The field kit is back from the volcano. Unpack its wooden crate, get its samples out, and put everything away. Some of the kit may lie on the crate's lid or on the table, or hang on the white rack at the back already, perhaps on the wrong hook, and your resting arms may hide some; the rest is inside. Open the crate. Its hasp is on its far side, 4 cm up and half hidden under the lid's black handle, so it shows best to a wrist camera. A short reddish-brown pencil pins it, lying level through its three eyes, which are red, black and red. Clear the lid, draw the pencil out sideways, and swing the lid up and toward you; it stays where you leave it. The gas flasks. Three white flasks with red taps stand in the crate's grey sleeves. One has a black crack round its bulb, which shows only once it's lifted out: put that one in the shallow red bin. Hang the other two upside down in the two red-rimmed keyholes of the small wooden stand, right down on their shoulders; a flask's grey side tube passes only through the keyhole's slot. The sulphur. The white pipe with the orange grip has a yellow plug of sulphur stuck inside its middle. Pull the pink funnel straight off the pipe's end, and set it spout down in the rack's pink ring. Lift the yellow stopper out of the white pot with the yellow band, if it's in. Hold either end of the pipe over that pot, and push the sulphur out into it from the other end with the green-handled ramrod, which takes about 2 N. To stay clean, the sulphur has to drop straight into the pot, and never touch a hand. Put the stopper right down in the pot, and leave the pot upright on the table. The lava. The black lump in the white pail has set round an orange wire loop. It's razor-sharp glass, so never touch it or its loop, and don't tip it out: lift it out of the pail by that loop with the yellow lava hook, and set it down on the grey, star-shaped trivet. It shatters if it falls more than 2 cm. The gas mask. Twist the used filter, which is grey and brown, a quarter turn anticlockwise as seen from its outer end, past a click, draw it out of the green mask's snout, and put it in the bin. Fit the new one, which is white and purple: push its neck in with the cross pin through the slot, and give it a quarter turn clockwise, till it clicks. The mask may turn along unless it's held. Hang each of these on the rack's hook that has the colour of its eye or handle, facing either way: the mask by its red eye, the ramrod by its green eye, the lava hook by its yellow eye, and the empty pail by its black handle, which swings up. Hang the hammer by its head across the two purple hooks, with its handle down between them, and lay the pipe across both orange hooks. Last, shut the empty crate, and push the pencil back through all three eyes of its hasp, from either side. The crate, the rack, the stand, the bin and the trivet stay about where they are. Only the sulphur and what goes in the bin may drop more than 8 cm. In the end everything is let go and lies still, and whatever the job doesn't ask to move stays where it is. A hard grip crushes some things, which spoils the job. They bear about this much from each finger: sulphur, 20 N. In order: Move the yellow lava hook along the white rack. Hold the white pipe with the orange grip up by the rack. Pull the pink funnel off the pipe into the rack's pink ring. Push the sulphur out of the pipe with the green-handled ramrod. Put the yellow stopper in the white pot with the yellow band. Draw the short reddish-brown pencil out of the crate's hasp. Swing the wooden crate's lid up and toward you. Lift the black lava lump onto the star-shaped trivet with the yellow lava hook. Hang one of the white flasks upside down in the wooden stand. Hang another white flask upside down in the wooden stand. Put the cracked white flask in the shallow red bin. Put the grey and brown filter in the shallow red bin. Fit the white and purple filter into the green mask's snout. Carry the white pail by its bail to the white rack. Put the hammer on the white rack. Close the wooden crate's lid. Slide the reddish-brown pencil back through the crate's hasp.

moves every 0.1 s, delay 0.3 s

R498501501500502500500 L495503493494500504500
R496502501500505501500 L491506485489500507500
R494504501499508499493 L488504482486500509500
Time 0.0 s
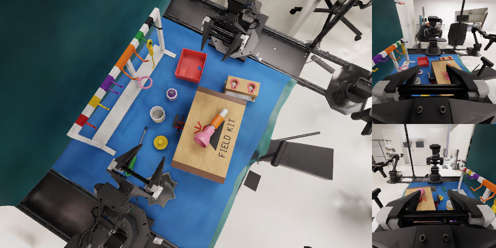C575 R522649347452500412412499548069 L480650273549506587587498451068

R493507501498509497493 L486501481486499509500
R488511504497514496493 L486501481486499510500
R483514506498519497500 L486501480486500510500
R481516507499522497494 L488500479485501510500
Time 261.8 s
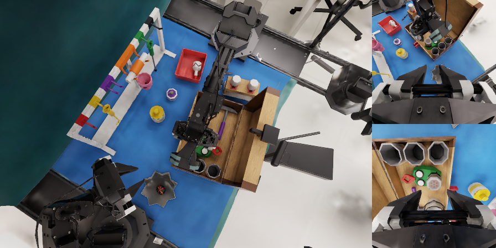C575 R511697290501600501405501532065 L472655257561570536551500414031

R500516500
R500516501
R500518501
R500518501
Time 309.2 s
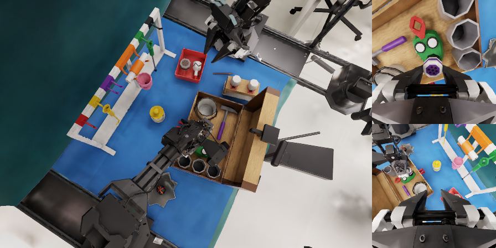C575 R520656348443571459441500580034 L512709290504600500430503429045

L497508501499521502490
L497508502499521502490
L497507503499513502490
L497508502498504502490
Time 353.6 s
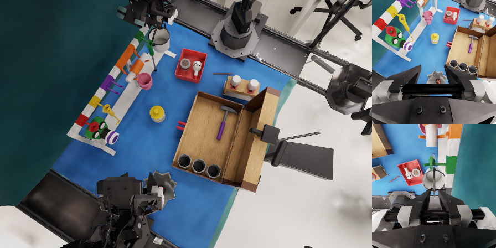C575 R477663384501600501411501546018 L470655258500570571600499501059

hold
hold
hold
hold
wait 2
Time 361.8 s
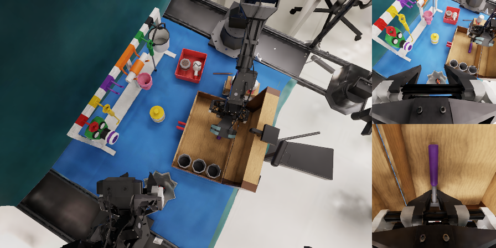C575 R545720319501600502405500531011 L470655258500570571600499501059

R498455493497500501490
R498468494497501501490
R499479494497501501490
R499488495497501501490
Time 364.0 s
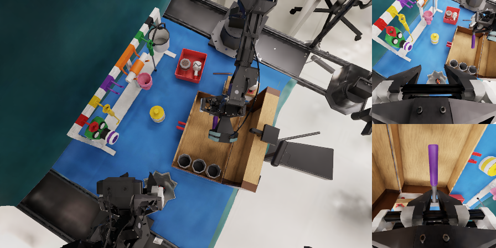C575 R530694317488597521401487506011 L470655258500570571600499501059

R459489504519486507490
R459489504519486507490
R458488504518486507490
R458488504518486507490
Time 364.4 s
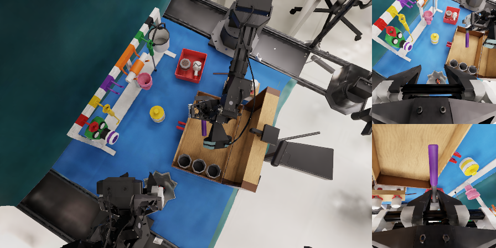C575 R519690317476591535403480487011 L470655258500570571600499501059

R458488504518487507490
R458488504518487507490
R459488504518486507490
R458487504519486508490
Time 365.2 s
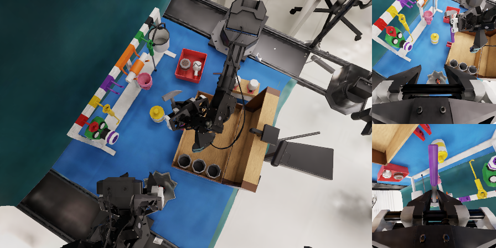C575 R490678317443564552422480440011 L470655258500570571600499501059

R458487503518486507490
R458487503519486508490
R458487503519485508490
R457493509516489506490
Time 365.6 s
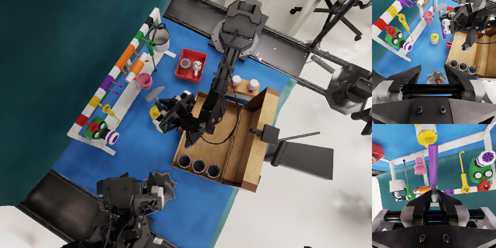C575 R477672317429548551436487424011 L470655258500570571600499501059

R455497516512492505490
R468500515508497503490
R483499511505499501490
R495498506504500501490
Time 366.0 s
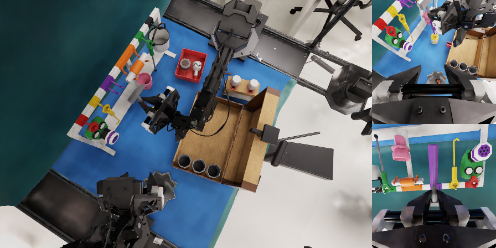C575 R463668317417533545451496413011 L470655258500570571600499501059

R500499502503499500490
R500499503503500500490
R500499503503500501490
R500499502
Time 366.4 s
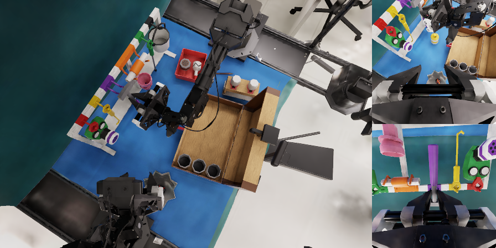C575 R457668320416531545452499412011 L470655258500570571600499501059

R500499502
hold
hold
hold
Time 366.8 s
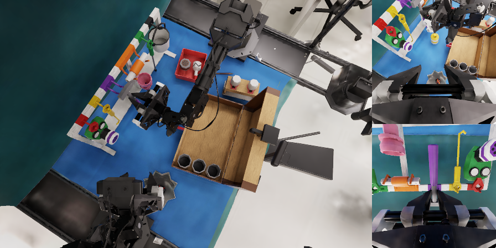C575 R457668320416529546452501412011 L470655258500570571600499501059

hold
R496499502
R492499504
R489500505
R486501508500500501490
R485501509
R485501509500501501490
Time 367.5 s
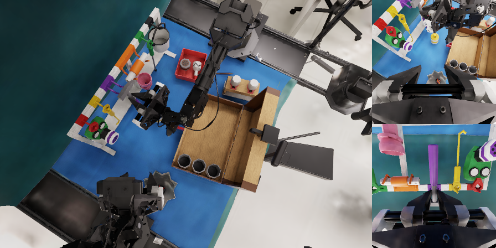C575 R456668320416529545453501412011 L470655258500570571600499501059

R487502508
R489505507
R491507505
R492509505
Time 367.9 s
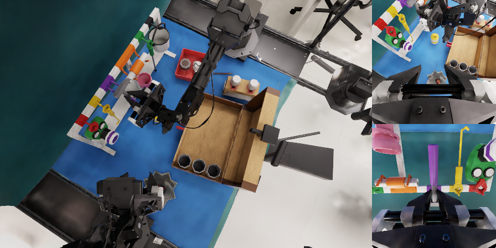C575 R453668322415528545453501412011 L470655258500570571600499501059

R492511505
R492511505
R493511504
R494510504
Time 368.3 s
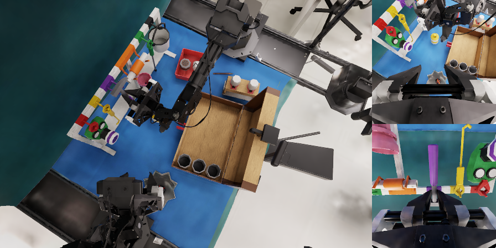C575 R451669323415528545453500412011 L470655258500570571600499501059

R496510503
R496510502
R496509502
R496509502
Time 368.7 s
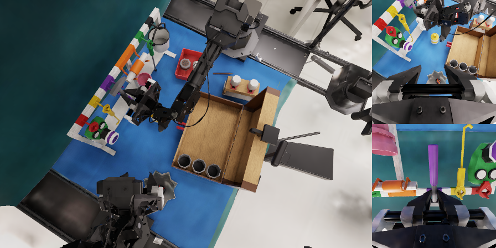C575 R449669324415528545453500412011 L470655258500570571600499501059

R496509502
R497507502
R498505501
R499503500
hold
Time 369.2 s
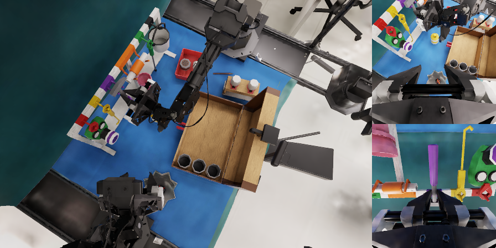C575 R449671324415528545453500412011 L470655258500570571600499501059

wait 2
R501500499500499501517
R501501499501499501517
R501500500501500500513
hold
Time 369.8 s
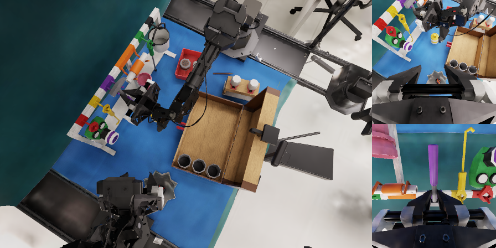C575 R448672324415527546453500412013 L470655258500570571600499501059

hold
hold
hold
hold
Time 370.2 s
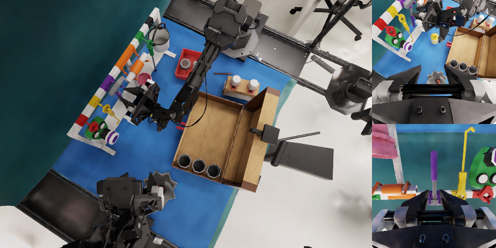C575 R448672325415527546453500412027 L470655258500570571600499501059

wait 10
R510497494
R521494488
R529491483
R533490480
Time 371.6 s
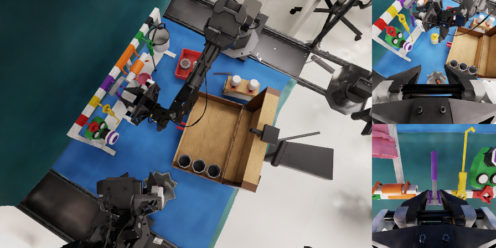C575 R448672325415527546453501412027 L470655258500570571600499501059

R534473480498497503500
R535457480496496507500
R538443481494494510500
R541436483493494511500
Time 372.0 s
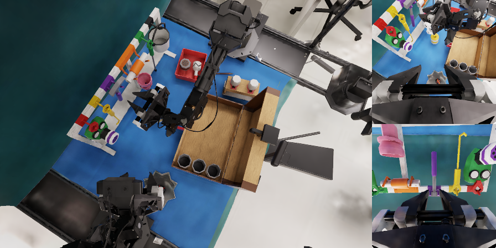C575 R458669319415527546453501412027 L470655258500570571600499501059

R543436485491494511500
R545438488491495511500
R546441491489495511500
R549442493488495511500
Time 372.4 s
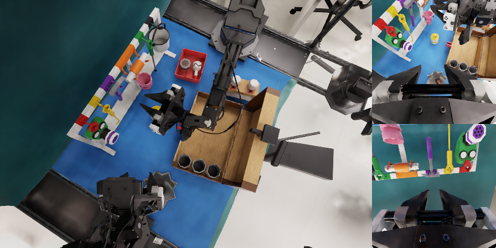C575 R471654312410520539459493409027 L470655258500570571600499501059

R551444495487495511500
R552446497486495511500
R554450499484494511500
R556453501482494510500
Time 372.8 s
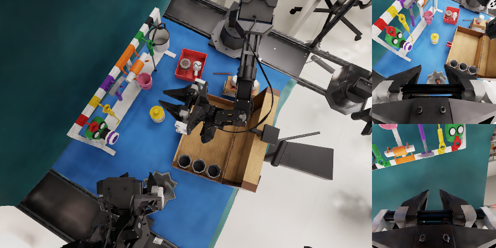C575 R488636308406513531466479408027 L470655258500570571600499501059

R558458502480494509500
R560462502478493509500
R559471501477493509500
R557476500477493508500
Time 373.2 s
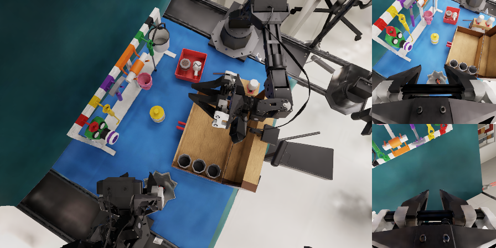C575 R507622306403507523476460412027 L470655258500570571600499501059

R554486498477493507500
R553493495477493506500
R551503491477493506500
R552512487478493506500
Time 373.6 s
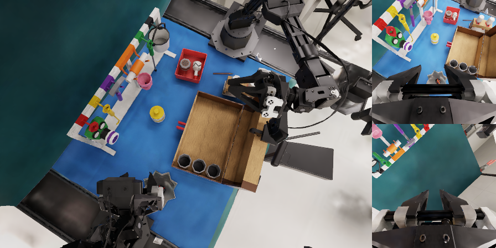C575 R529614305401502513488436424027 L470655258500570571600499501059

R551522483479492505500
R551528482479491505500
R549535480479491504500
R548541480479491504500
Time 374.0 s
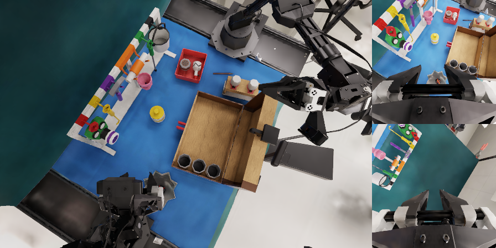C575 R547615303400499505498417444027 L470655258500570571600499501059

R544546481480491503500
R542549481481491503500
R538554483483492502500
R535556484484492501500
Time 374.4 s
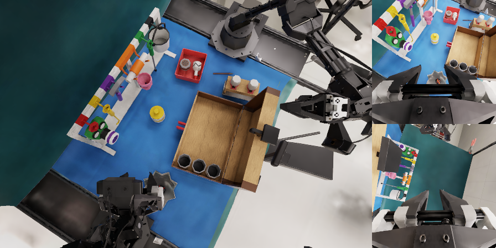C575 R562626297400495496506407465027 L470655258500570571600499501059

R515544487488494501500
R497531489491495500500
R490516494494498500500
R491508497
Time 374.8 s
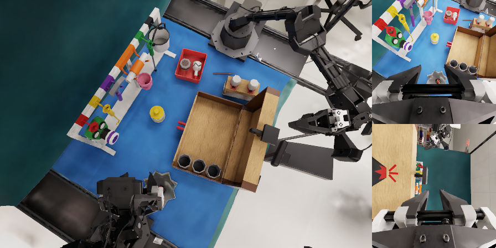C575 R577647290401491486511401488027 L470655258500570571600499501059

R494504499
R495502499
R496502499
R496502499
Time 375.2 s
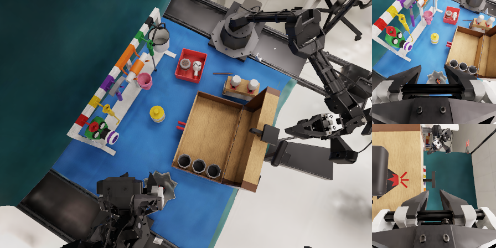C575 R576652288402491483510401494027 L470655258500570571600499501059

R497501499
R498500500
hold
hold
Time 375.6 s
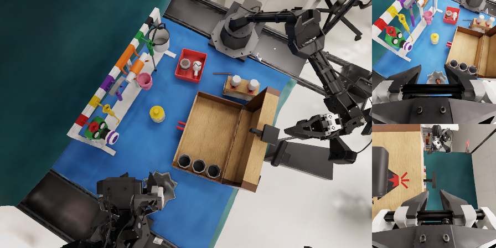C575 R576653288402490483510401495027 L470655258500570571600499501059

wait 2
R491498499
R483498497
R484496498
R483492500
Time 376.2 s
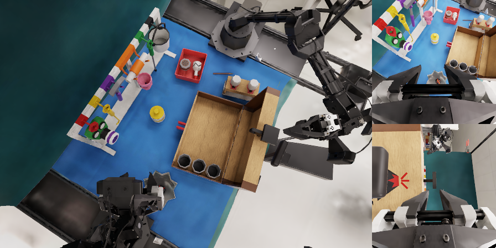C575 R575653288402490484511401495027 L470655258500570571600499501059

R485488501
R486488501
R490489501
R489489501
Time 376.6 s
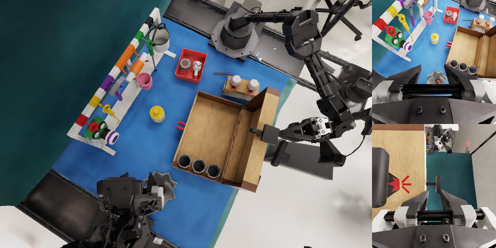C575 R570655286402489483512401493027 L470655258500570571600499501059

R486489501
R484488501
R482489501
R480489501
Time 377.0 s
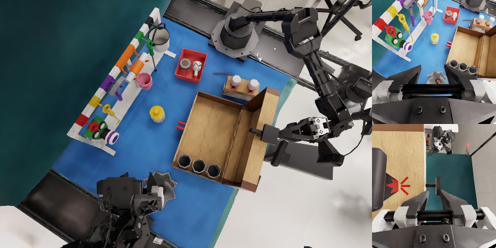C575 R569655286402489482512401493027 L470655258500570571600499501059

R481488501498502499500
R483489502498502499500
R487490503498502499500
R489490502498502499500
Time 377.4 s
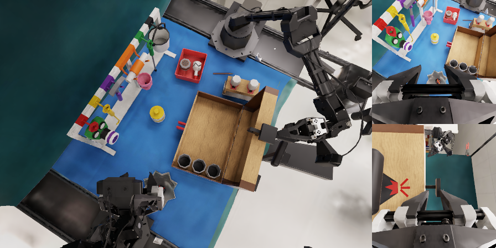C575 R567654285402489481512401493027 L470655258500570571600499501059

R489490502498503499500
R489490502498503498500
R490491502498502499500
R495493502
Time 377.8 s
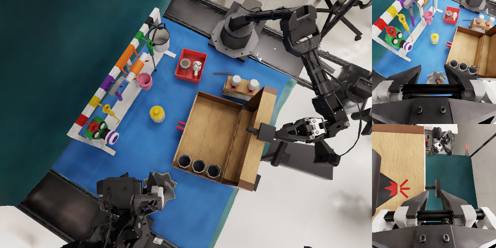C575 R566654285403489481513401493027 L470655258500570571600499501059

R499496501
R503499500
R508501500
R508501500
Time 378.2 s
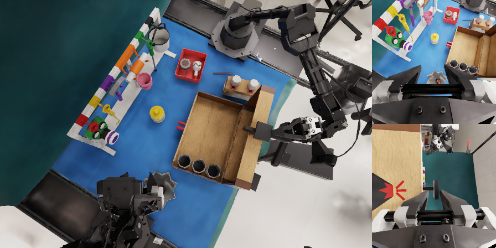C575 R562652286402490484511401495027 L470655258500570571600499501059

R507501500
R507501500
R504501500
hold
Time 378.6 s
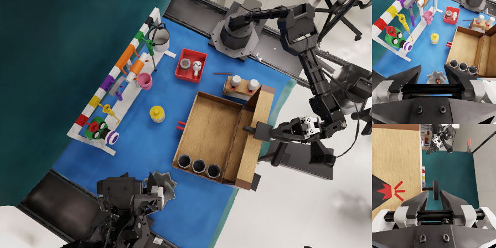C575 R561651286402490484511401495027 L470655258500570571600499501059

hold
hold
hold
hold
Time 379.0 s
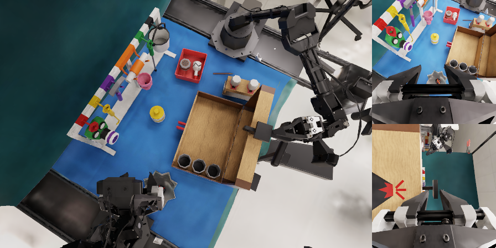C575 R563651286402490483511401495027 L470655258500570571600499501059

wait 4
R504500503499500498500
R508500505499500496500
R511498506499500495500
R510497506499500495500
R509495505498500495500
R507494505497500495500
R507494505497500496500
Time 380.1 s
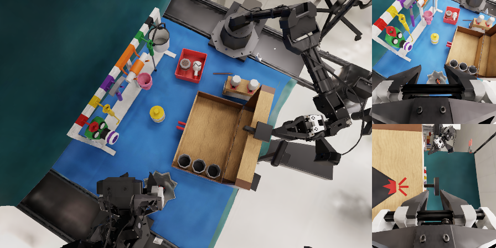C575 R565652287402492483509400495027 L470655258500570571600499501059

R507494504497500496500
R504495503498500497500
R501495501498500497500
R500496500
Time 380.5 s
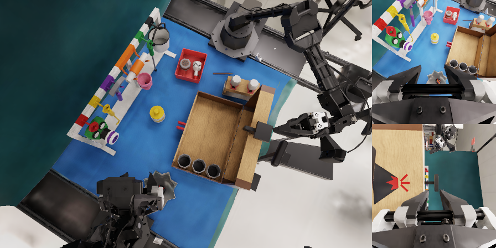C575 R568652289401496483505400496027 L470655258500570571600499501059

R500496500
R500496500
R500496500
R500496500
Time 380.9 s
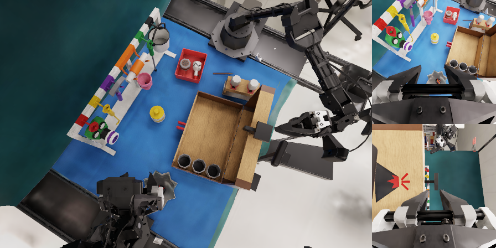C575 R569652289401497483503400497027 L470655258500570571600499501059

R500498500
hold
hold
hold
hold
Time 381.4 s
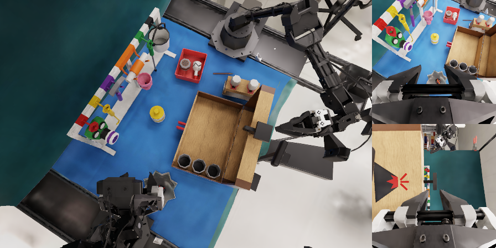C575 R568651289401498483502400498027 L470655258500570571600499501059

R496500499
R491500498
R487500498
R483501499
R482503499
R482503498
R483503498
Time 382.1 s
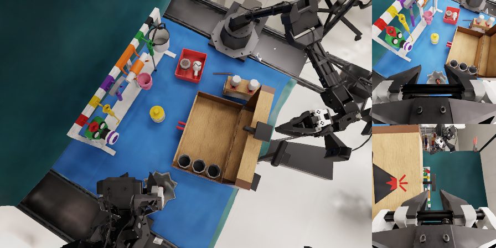C575 R567650289402499482501400499027 L470655258500570571600499501059

R484503499
R487502499
R487502499
R487502499
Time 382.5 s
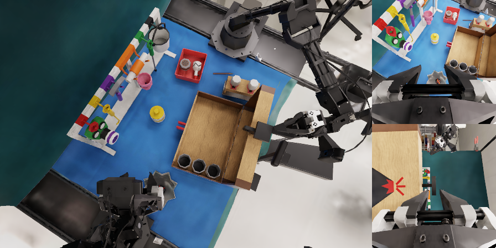C575 R563650288402499482501400499027 L470655258500570571600499501059

R487502500
R489503500
R492503500
R494503500
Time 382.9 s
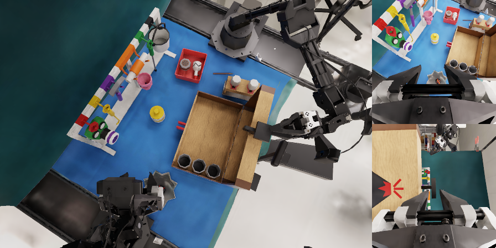C575 R560650288402499482501400499027 L470655258500570571600499501059

R495503500
R495503500
R495503500
R496503500
R498502500
hold
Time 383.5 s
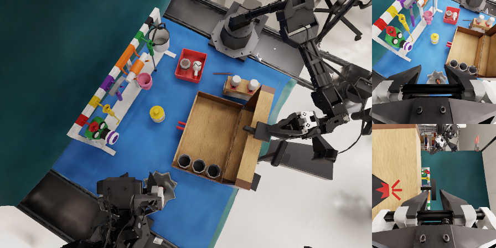C575 R559650287402499482501400499027 L470655258500570571600499501059

hold
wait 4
R500501500501501501473
R500501500501501501473
R500502500501500500486
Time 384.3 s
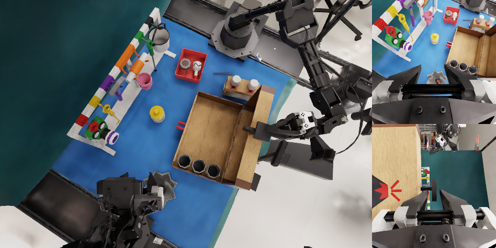C575 R558650288401499483502400499027 L470655258500570571600499501059

R501501499500500500489
R500501499500500500489
R500501499500500500489
R486500504498500494490
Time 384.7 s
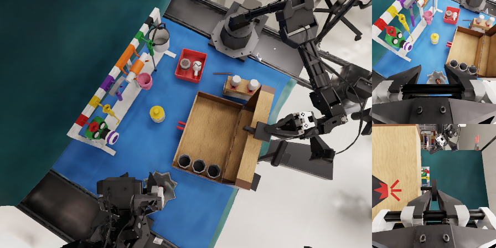C575 R558650288401498483502400498011 L470655258500570571600499501059

R472499509496500487490
R471498510496501487490
R463501513495502484490
R459502514494502482490
R465502512495502485490
R464506512495502484490
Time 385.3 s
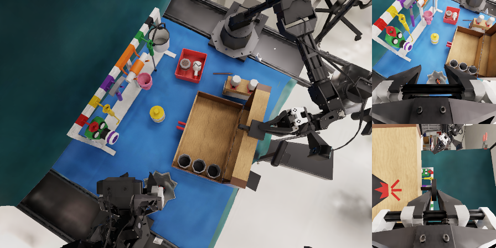C575 R554650289402506482493400501011 L470655258500570571600499501059

R460508513494502483490
R467507511495502486490
R466510512495502485490
R462513512495501483490
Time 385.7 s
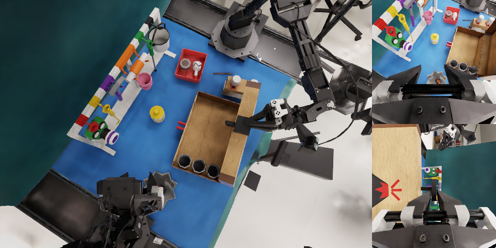C575 R544650292404522481477403506011 L470655258500570571600499501059

R468512510496501486490
R468515510495501485490
R466519511495501483490
R472516509496501486490
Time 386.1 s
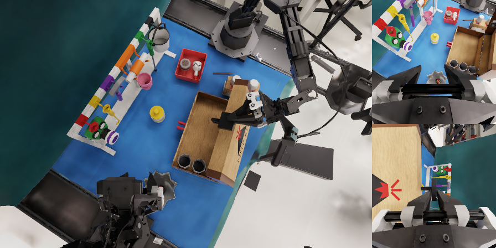C575 R532653296410539480458410513011 L470655258500570571600499501059

R473519509495501486490
R471522509494500484490
R477519507496500487490
R477521507495500486490
